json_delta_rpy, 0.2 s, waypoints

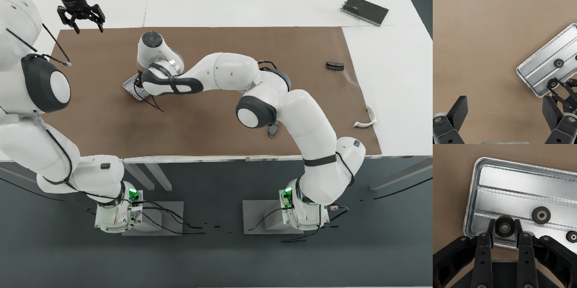R 498 308 58, 20 35 -91, 83 -56 -4, 30. L 563 463 292, -1 3 -100, 9 -100 -3, 87. Camera -238 -21 957, 42 -1 -91, -2 -100 0

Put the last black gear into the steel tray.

{"right": {"position": {"x": 1.4, "y": 8.1, "z": -31.3}, "rotation": {"roll": -1.0, "pitch": -1.6, "yaw": -0.9}, "grip": 0.00}}
